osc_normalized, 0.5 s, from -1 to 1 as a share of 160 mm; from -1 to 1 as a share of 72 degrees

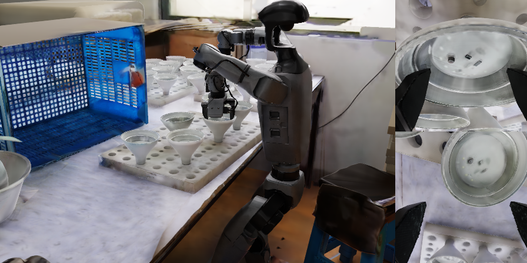R 304 -271 193, -1 -1 -100, 99 17 -1, 81. L 224 -38 115, 7 -30 -95, 96 29 -2, 78. Camera -302 1205 590, 41 -84 -36, -90 -44 0

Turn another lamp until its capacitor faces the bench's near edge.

[0.000, 0.000, 0.000, 0.000, 0.000, 0.000, -1.00, -0.009, -0.004, 0.008, -0.005, 0.001, -0.311, -1.00]
